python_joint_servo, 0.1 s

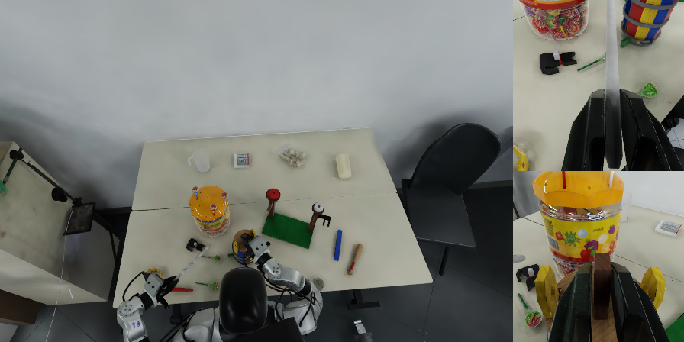R joints -32 -23 16 -53 59 60 -34, 282 8 178, 80 58 -15, 58 -81 0, 10. L joints 36 47 63 -27 -44 27 -75, 156 253 135, 63 -63 -44, -69 -72 4, 10. Camera -106 -13 1159, 57 -3 -82, -5 -100 0
right.servo_j([-0.565, -0.397, 0.273, -0.928, 1.028, 1.039, -0.585])
right.gripper.move(0.010)
left.servo_j([0.636, 0.821, 1.092, -0.463, -0.769, 0.466, -1.318])
left.gripper.move(0.010)

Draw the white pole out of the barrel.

right.servo_j([-0.574, -0.427, 0.287, -0.917, 1.057, 1.005, -0.597])
right.gripper.move(0.000)
left.servo_j([0.606, 0.813, 1.038, -0.321, -0.700, 0.373, -1.307])
left.gripper.move(0.000)
